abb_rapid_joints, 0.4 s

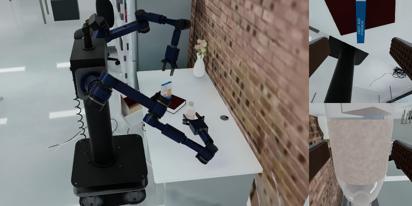R joints -37 84 8 -164 105 55, 519 -184 115, -12 99 -7, -99 -12 1, 74. L joints -16 66 -53 55 -95 103, 428 116 249, -23 -12 -97, 49 -87 0, 73. Camera 105 -1553 1169, 12 82 -56, 99 -14 0
T_ROB_R: MoveAbsJ [-36.7,84.3,7.8,-164.4,105.2,54.6], vmax, fine, tool0;
T_ROB_R: g_MoveTo 74.1;
T_ROB_L: MoveAbsJ [-15.6,66.3,-53.4,55.4,-95.0,103.2], vmax, fine, tool0;
T_ROB_L: g_MoveTo 73.5;

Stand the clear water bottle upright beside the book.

T_ROB_R: MoveAbsJ [-35.0,82.9,9.4,-164.9,108.9,56.4], vmax, fine, tool0;
T_ROB_R: g_MoveTo 75.4;
T_ROB_L: g_MoveTo 75.2;
